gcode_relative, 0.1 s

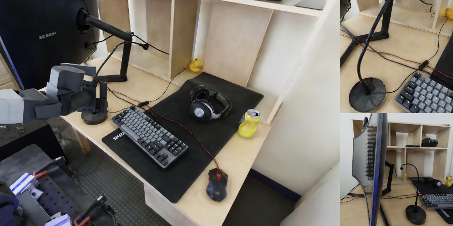R 370 65 186, 79 46 -41, 49 -87 -3, 72. Camera 90 -447 608, 63 43 -65, 59 -81 4

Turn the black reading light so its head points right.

G91 G1 X2.2 Y7.1 Z-8.8 A0.7 B-1.1 C3.5 S72.5
